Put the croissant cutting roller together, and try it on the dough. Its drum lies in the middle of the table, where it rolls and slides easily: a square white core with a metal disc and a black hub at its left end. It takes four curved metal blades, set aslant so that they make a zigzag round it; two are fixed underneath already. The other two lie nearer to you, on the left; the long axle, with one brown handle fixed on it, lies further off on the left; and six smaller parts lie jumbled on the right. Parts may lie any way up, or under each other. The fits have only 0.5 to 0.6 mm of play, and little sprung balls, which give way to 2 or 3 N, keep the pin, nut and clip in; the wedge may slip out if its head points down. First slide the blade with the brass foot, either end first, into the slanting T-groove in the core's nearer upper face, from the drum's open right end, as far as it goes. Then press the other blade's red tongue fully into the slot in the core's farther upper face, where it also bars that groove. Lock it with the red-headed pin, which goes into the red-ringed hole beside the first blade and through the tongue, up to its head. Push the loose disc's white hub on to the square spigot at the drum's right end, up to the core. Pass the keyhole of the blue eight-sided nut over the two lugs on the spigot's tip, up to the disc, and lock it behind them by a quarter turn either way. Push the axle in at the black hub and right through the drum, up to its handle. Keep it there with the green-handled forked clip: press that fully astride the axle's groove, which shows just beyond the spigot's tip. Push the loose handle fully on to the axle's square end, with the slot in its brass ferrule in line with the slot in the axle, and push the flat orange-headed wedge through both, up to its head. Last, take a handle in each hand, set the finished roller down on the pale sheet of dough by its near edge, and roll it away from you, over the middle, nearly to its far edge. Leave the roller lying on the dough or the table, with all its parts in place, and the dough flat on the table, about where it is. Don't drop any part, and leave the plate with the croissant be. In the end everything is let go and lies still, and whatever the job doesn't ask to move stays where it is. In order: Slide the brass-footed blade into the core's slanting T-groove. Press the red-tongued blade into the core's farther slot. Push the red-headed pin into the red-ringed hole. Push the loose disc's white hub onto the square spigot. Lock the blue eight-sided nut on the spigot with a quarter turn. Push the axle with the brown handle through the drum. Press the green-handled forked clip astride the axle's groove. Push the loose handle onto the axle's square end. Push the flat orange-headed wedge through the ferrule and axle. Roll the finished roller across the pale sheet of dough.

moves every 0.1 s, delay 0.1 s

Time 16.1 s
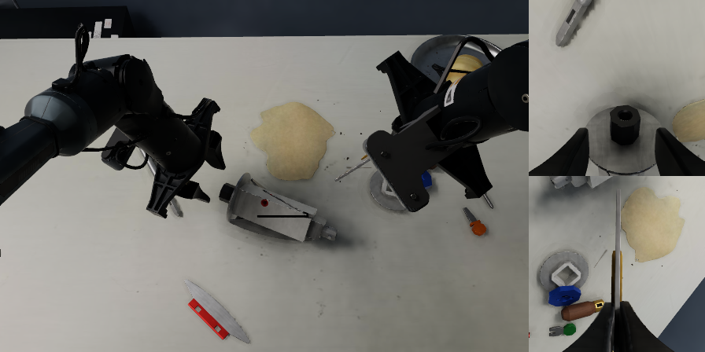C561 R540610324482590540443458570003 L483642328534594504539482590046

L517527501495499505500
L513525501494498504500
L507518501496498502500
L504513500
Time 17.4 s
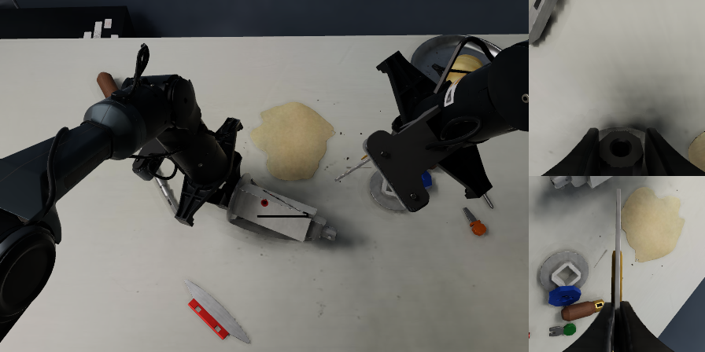C561 R540610324482590540443458570003 L489653328529596498540490591029

L500500499500500500474
L500500499500500500474
L500500499500500500474
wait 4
R488518495497501502499 L500491498499499500490
R476537491494503503499 L500482497498498499490
R478534492495502503499 L501483488492490495490
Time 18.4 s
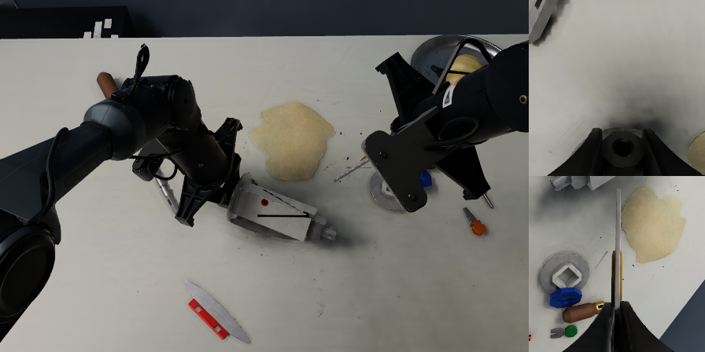C561 R538612324482591538444458572003 L489653328529596498539490592027

R485521495498501502499 L501484480487483492490
R494506499 L503486475483478489490
R497502500 L503487474481475488490
R498502499 L503487475480475488490
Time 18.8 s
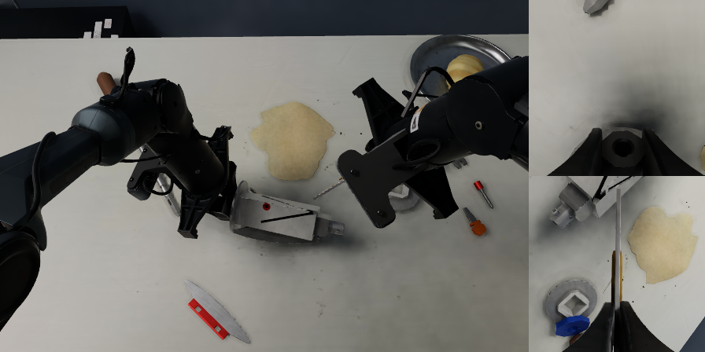C561 R534619322481592535446460574003 L489652321535593491522501597027

R498502499 L504487475480475488490
R498501499 L504487484486483491490
L504487493493491494490
L504487500498497496490
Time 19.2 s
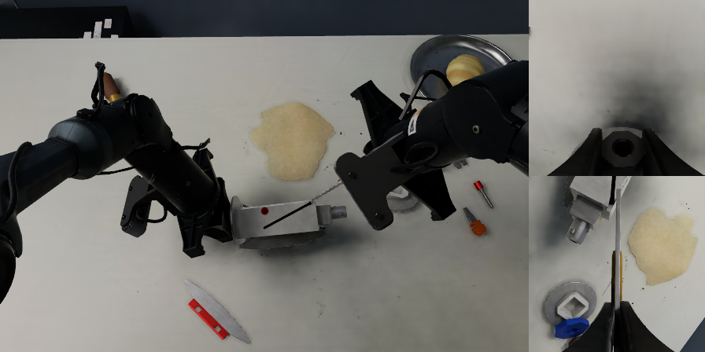C561 R534620322480591535446460574003 L489652314545588484499518598027

L503487501499499496490
L503488501500499496490
L503488501500499496490
L502490501500500497490
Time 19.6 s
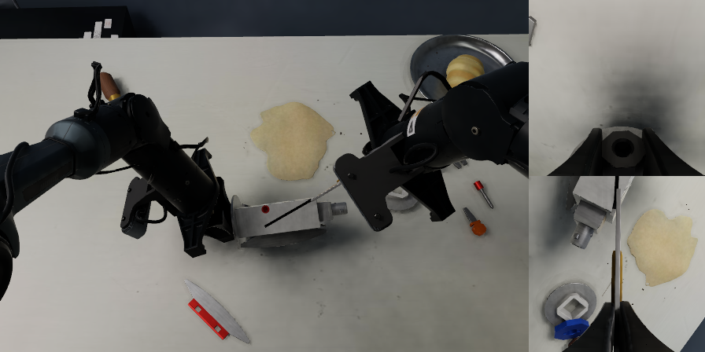C561 R533620322480591535446460574003 L489651314546587484497519598027

L502494500
L501497500
L501498502
L501498502
